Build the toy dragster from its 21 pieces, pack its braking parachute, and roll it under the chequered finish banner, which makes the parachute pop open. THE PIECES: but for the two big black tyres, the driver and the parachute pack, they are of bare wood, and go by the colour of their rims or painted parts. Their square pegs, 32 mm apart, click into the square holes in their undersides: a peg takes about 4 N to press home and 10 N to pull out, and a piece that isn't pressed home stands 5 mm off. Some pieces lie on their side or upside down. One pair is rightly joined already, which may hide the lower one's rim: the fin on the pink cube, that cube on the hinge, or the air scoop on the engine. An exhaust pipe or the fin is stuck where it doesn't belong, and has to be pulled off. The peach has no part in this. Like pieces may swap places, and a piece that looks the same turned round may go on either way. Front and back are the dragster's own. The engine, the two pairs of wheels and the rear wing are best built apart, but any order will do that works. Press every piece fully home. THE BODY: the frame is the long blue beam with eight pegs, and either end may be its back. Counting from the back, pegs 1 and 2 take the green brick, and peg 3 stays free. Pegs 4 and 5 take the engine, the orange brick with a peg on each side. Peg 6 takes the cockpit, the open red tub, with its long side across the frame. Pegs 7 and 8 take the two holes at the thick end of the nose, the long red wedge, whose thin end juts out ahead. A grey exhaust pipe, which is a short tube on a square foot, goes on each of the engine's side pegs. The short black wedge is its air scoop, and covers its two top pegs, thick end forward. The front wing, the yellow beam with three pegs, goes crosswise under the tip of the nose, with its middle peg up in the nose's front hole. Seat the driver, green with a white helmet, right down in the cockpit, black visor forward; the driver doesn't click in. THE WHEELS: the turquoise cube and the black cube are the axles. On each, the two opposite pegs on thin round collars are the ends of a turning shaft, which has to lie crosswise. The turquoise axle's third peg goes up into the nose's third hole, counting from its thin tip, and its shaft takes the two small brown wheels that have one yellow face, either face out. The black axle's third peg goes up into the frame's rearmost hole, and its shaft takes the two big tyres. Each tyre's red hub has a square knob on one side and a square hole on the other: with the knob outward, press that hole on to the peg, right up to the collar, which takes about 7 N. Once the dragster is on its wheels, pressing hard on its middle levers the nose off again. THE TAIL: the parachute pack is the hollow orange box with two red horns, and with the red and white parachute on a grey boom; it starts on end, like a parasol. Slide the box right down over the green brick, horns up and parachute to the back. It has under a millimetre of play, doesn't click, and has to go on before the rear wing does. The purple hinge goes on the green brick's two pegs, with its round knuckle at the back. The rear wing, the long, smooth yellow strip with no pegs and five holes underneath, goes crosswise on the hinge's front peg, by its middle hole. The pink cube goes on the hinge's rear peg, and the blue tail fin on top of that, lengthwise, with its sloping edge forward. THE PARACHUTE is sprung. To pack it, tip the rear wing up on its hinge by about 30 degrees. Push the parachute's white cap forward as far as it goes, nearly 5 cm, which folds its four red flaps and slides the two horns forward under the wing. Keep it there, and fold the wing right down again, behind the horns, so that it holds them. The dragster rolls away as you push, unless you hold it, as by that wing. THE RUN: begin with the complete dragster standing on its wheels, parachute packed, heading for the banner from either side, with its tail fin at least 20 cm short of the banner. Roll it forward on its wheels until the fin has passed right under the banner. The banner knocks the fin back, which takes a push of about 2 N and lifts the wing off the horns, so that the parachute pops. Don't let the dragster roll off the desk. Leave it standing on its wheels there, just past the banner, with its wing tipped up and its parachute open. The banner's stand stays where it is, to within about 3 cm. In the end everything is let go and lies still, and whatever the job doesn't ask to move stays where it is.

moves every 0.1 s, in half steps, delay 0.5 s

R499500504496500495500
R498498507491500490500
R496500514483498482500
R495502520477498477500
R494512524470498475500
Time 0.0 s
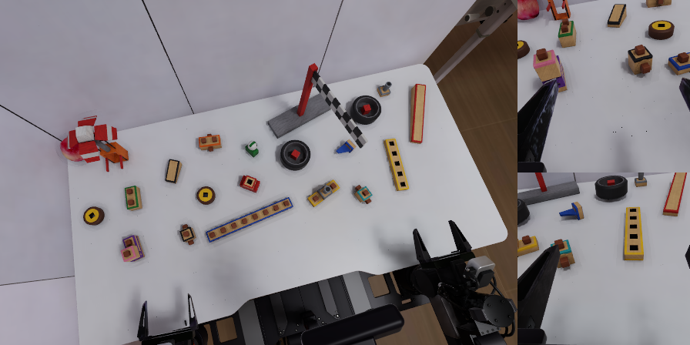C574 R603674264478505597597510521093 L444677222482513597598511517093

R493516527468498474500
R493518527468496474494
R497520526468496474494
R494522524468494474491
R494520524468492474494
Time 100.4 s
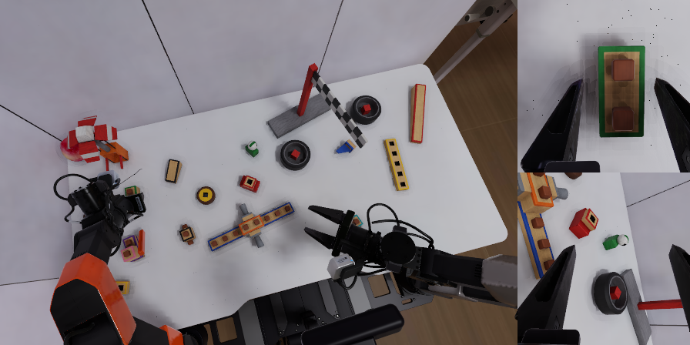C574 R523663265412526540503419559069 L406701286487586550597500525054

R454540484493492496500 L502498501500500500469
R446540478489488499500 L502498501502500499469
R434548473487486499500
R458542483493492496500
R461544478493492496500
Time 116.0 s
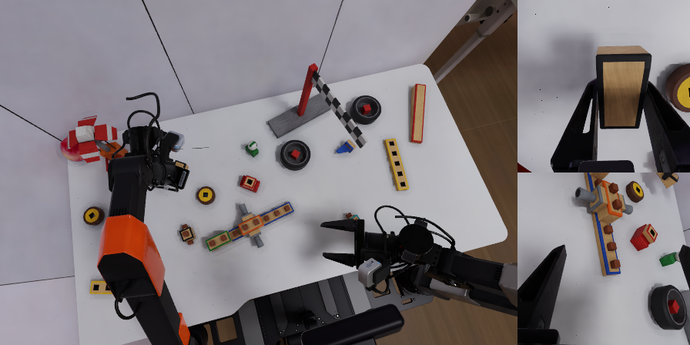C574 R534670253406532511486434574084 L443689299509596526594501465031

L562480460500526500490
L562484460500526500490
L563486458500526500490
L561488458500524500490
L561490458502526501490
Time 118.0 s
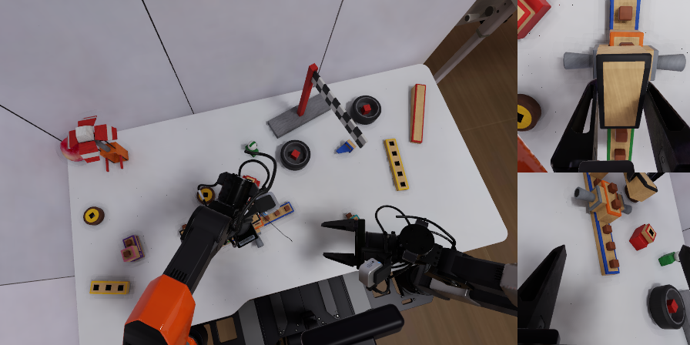C574 R534670253406532511486434574084 L491683266523596514547502412031

L502510499
L502506499
hold
hold
hold
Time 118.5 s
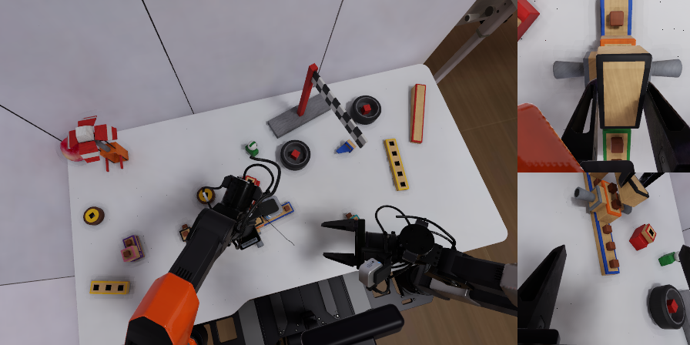C574 R534670253406532511486434574084 L493685266523596513544501410031

L502508501
L501512502
L498512501
L499510502
L499508502
L500508500
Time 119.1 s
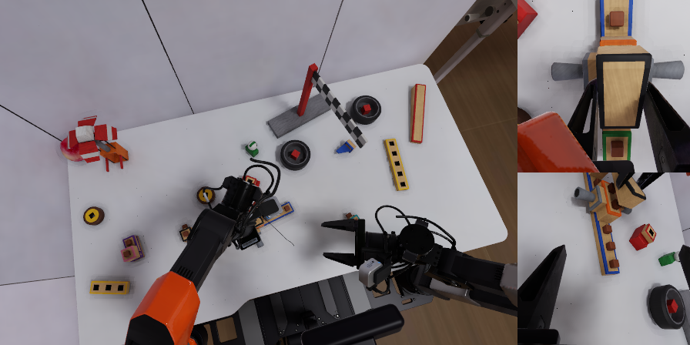C574 R534670253406532511486434574084 L493687266524596513544501410031

L500508500
L498508501
L498508501
L499510502
L499508502
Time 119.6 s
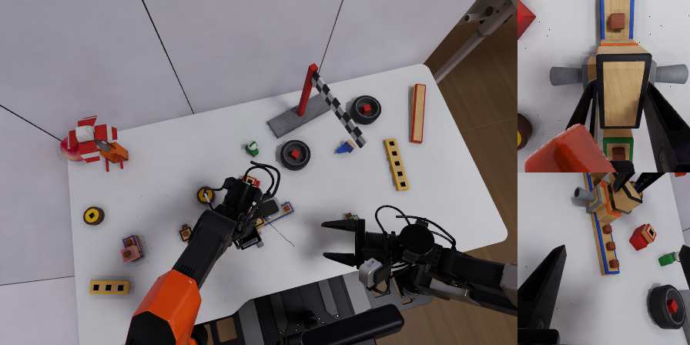C574 R534670253406532511486434574084 L493689266524596513544502410031

L499506502
hold
hold
hold
L498508501
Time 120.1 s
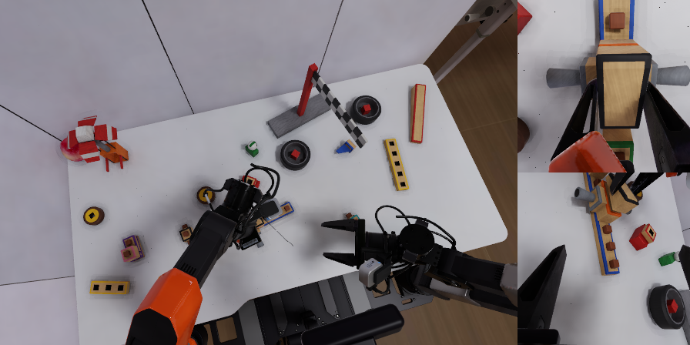C574 R534670253406532511486434574084 L493690266524596513544502410031

L496514499498500501490
L495518497494500502490
L495522497495500504490
L495528495493500504490
L494532493491500507490
L494528493493500506490
L494522493493500504490
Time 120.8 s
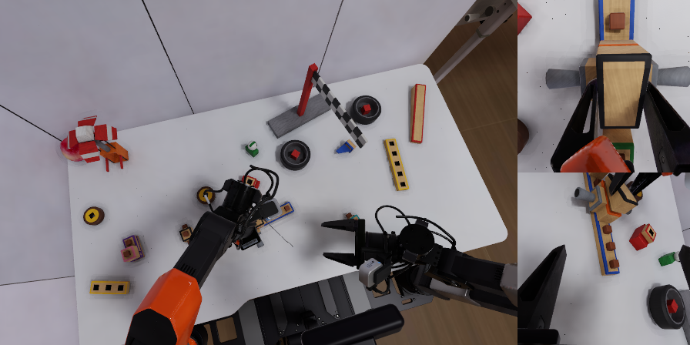C574 R534670253406532511486434574084 L493691266525596514544502410031

L494522493493500506490
L494522493493500506490
L494522493493500506490
L494522493493500506490
L494522493493500506490
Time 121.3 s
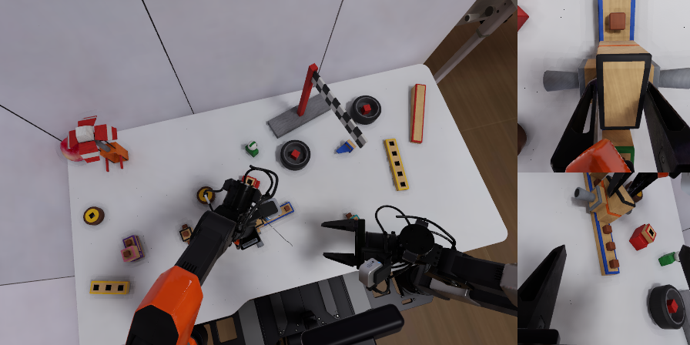C574 R534670253406532511486434574084 L493692266525596513544501410031

L494522493493500506490
L494522493493500506490
L494522493493500506490
L494522493493500506490
L494522493493500506490
L494522493493500506490
L494522493492498502490
L494524493490496501490
L496524493487498504490
L497524490486502510490
L498524492491506513490
L498524492497508513490
L498524492502502506490
L496524493502496501490
L494524493498496499490
L494524493491498498490
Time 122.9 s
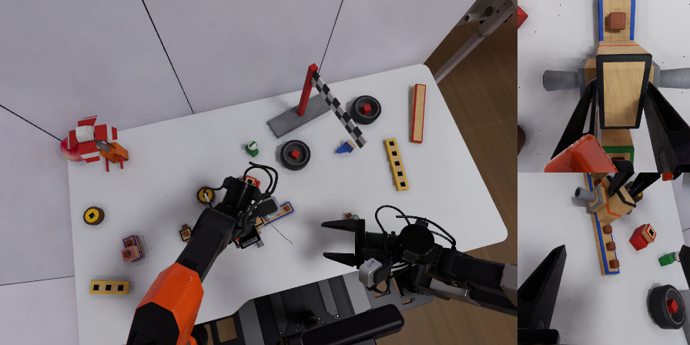C574 R534670253406532511486434574084 L493692266524596511544499410031

L494524493488500503490
L495524491490502507490
L496524493492502508490
L496522493493500506490
L496522493493500506490
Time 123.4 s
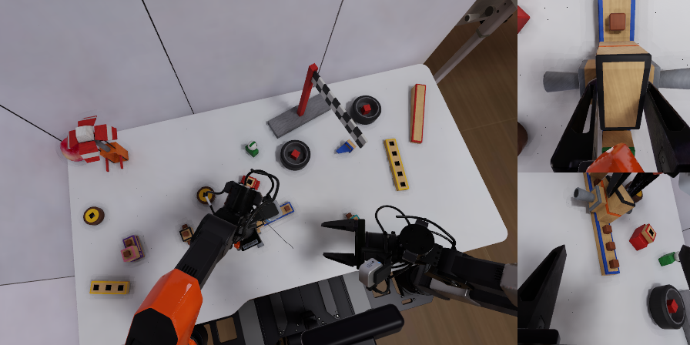C574 R534670253406532511486434574084 L493692265525596515544503410031

L495524491491500507490
L495524491491500507490
L496522493493502506490
L496524493493502506490
L496524493493500506490
L495524491493500506490
L495524491491500507490
L495524491491502507490
L495524491493502506490
L496522493493500506490
L501508498499502502490
L507492504503502497490
L507488502
L504486501
L504488499
L502492501
L502492501
L502492501
L502492501
L502492501
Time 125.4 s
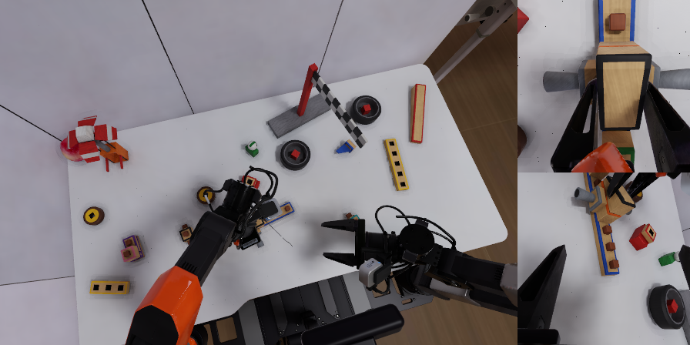C574 R534670253406532511486434574084 L493692266525596513544501410031

L502494499
L500496500
hold
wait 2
R491504507493506498500 L500504500
R483508515488510495500 L501510502
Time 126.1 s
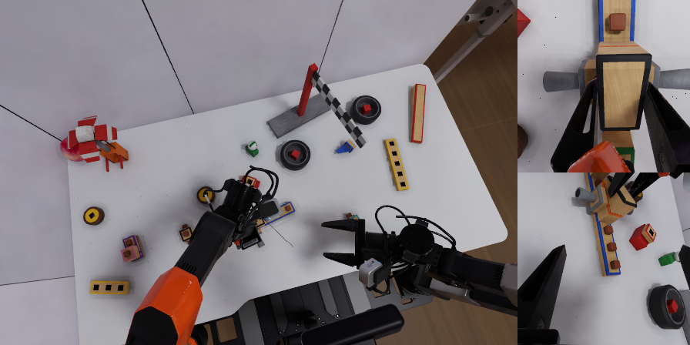C574 R534670253406532511486434574084 L494691266526596514543501410031

R468512528481514493492 L500510500498500501523
R458520537476518490492 L499508498499500502523
R449524547473522487489 L499506498499500502520
R448526552471522485492 L499508498
R445526555472522487491 L493490498
R443528557472524487494 L489472497
R443532557471524485491 L481450491500498500507
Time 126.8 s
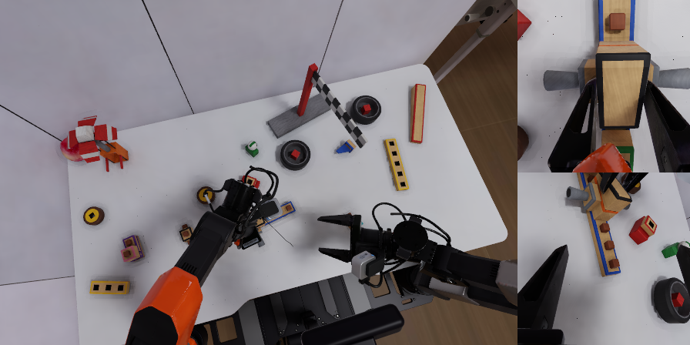C574 R531670258408535516492441581078 L494691266526595514543501410041

R443534557471524485493 L473438485502498499507
R463526537483514490500 L478458489
R464528535483514492494 L471478477500498500521
R462532542476518490495 L455492459498498501520
R463526539483514492500 L457496456496498501512
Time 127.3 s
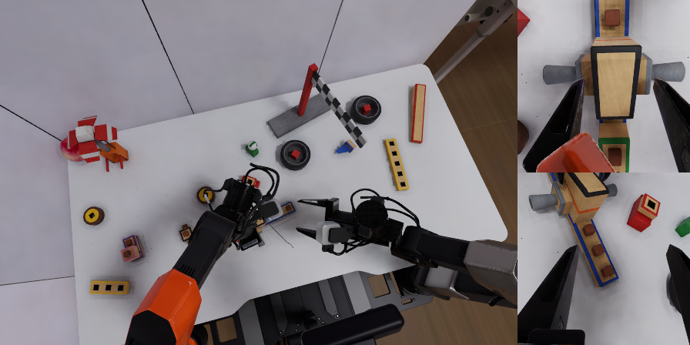C574 R519673270416548524505463593064 L493688265526596513543501410054

R462534542482516488500 L468494467
R456540543476520488500 L474498474
R461532538483516492500 L478504479
R467540532485512492500 L487504489
R473540528485512492500 L495504495
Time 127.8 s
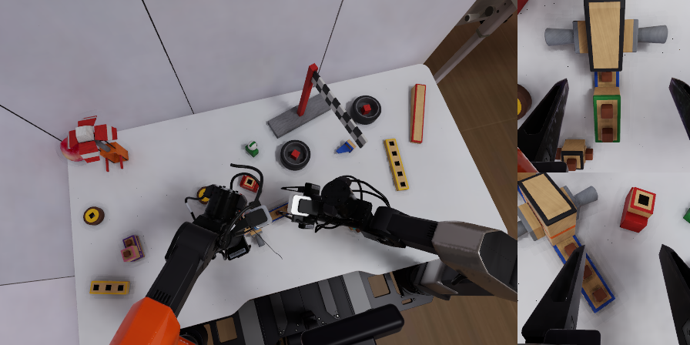C574 R509677280422557526517480596054 L486680259526595514543502410078

R471536529488510493500 L497506497
R475534523490510493500 L497506497
R482528517492508494500 L497506497
R487524512493504496500 L498504499
R490522509493504496500 L498504499
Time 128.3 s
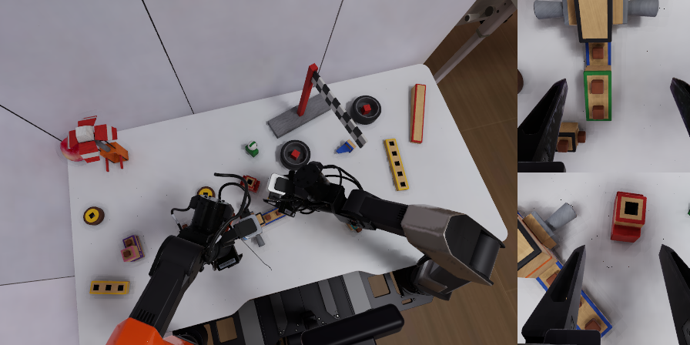C574 R501683288429566526528493596054 L482679255526595514543502410079

R490522509495504497500
R490522509495504497500
R491522507495504497500
R492520508495504497500
R495516505
